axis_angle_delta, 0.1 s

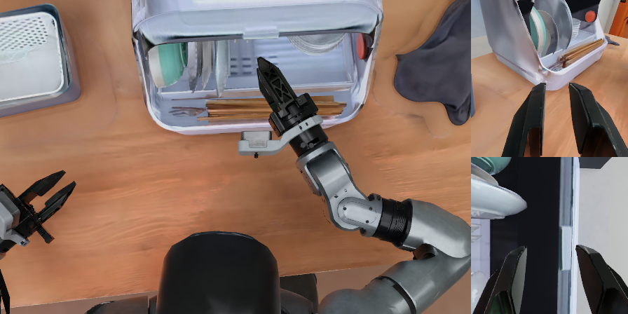R 347 -35 254, 84 54 2, -2 1 100, 41. L 192 259 163, 69 -71 -10, -71 -70 6, 19. Camera 106 -2 940, 17 0 -99, 3 -100 0

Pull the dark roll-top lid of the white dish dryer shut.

right position: 0.1 0.0 1.2; rotation: 0.08 -0.99 -0.08 5.9; gripper: 4.0
left position: 0.0 0.0 0.0; gripper: 1.9
